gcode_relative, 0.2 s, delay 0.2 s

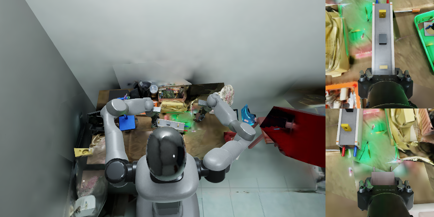R 532 -301 32, 6 25 -97, 97 -24 -1, 65. L 504 34 25, -6 -25 -97, -96 26 0, 65. Camera -193 9 1502, 49 -1 -87, -6 -100 -2

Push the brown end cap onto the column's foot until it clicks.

T1 G91 G1 X-27.0 Y12.0 Z3.0 A0.1 B0.0 C-0.3 S24.0
T2 G91 G1 X0.0 Y0.0 Z0.0 A0.0 B0.0 C0.0 S23.9
